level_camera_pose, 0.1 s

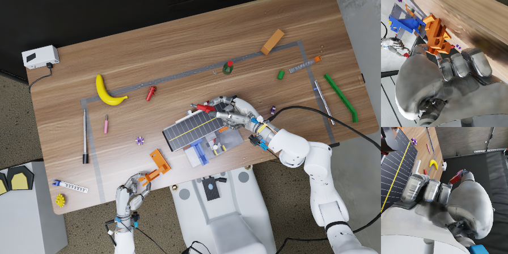R 68 818 144, -99 1 -14, 9 -75 -65, 28, tips -62 -145 230, -60 -183 230, -28 -145 132, -7 -147 129, 13 -153 122. L -175 1062 -102, 75 31 58, -61 -1 79, 27, tips -67 149 217, -68 188 219, -33 152 123, -12 154 120, 8 159 113. Camera 1133, 0 99 11, 100 0 0
R517705286401501486509425435028t500500500i500500500m500500500r500500500l500500500 L456765224575531558439499579027t500500500i500500500m500500500r500500500l500500500

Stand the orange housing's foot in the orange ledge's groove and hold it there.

R518707286402505482509427432000 L457762224575531558439500579000
